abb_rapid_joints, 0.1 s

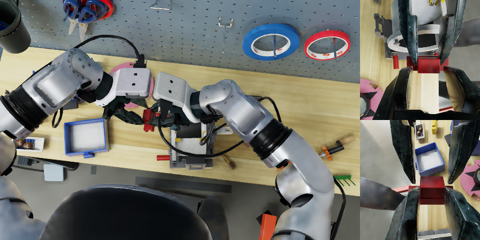R joints -64 -32 53 9 39 37 48, 253 56 185, -16 81 -57, 97 3 -23, 23. L joints -60 57 -50 2 -34 39 -66, 254 77 192, -17 -61 -78, -97 -4 24, 35. Camera 105 -19 811, 23 3 -97, 14 -99 0
T_ROB_R: MoveAbsJ [-64.3,-32.3,52.8,8.7,39.4,37.4,47.5], vmax, fine, tool0;
T_ROB_R: g_MoveTo 23.3;
T_ROB_L: MoveAbsJ [-59.9,57.2,-49.5,2.1,-33.5,38.6,-66.2], vmax, fine, tool0;
T_ROB_L: g_MoveTo 34.5;

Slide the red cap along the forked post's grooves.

T_ROB_R: g_MoveTo 0.0;
T_ROB_L: MoveAbsJ [-60.4,58.3,-49.2,2.1,-33.8,38.6,-67.4], vmax, fine, tool0;
T_ROB_L: g_MoveTo 35.5;
